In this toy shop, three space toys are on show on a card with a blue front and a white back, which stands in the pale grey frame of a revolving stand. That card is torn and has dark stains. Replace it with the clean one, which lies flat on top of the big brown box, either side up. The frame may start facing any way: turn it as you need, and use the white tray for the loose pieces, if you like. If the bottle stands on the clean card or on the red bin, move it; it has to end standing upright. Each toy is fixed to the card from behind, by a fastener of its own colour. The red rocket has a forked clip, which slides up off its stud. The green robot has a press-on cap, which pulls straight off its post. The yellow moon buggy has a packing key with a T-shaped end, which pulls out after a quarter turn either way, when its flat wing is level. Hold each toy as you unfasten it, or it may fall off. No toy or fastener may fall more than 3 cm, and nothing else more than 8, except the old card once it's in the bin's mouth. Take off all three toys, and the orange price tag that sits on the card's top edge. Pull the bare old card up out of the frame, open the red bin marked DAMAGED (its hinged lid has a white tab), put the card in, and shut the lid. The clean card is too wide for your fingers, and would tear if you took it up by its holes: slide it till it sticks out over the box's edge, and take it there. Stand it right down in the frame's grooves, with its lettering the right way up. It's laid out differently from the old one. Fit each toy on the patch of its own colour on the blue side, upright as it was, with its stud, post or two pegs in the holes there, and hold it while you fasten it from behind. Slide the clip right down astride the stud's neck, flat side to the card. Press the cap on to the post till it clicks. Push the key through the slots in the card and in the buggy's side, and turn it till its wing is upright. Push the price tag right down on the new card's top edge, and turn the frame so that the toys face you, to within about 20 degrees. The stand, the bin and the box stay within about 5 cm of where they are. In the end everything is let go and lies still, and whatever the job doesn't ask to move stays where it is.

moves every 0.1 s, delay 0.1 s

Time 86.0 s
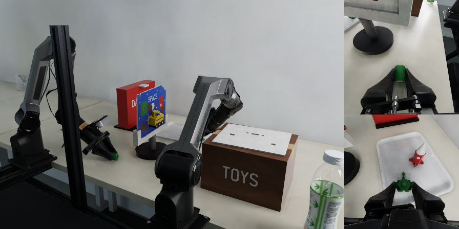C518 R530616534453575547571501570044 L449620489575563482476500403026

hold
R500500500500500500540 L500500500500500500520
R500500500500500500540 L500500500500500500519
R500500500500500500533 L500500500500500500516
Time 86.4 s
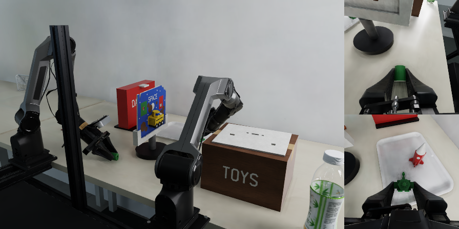C518 R530616534453575547571501570049 L449620489575563482477500403028

R500500500500500500513
hold
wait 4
R506483493 L490485502
R512466486 L479470505
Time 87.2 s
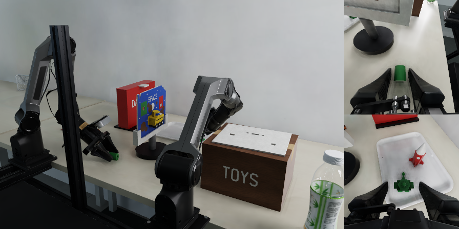C518 R530616534453575547571501570082 L449619490575563482477500403044

R513457478500501501500 L480471504503502498500
R516458470500503501500 L483482499507504498500
R515465466499504501500 L488489496510506497500
R509479474498503501500 L493493498508504497500
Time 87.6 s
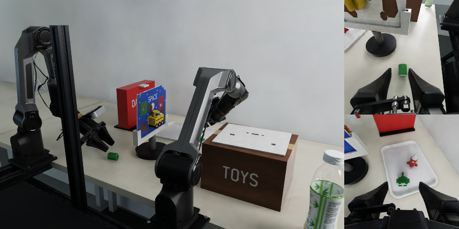C518 R534603529455574550573498569082 L445611492577561484475506403044

R505482471498503502500 L495492499509504497500
R504481465497503503500 L496490499511504495500
R505478459497504503500 L496489500513505494500
R504482469498503502500 L496492499510504496500
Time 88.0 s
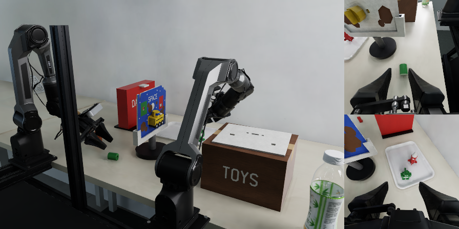C518 R536597522456574551575499566082 L444609492579560486471516406044

R501483468499503502500 L499489501510503495500
R497484463498503503500 L500487501510503494500
R496482457498503503500 L500486502512503493500
R497486468499503503500 L499490501509503495500
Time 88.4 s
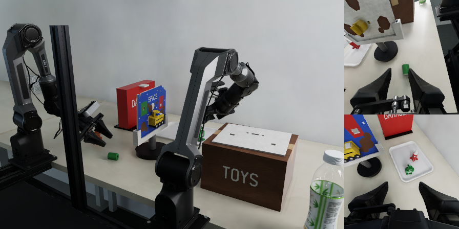C518 R538590512458574553578501562082 L444606493581558490468529410044

R491487468499502503500 L500488501510502494500
R485487465499501503500 L501486501511503493500
R482485459499501503500 L502484501513504492500
R486489469 L502487500509503494500
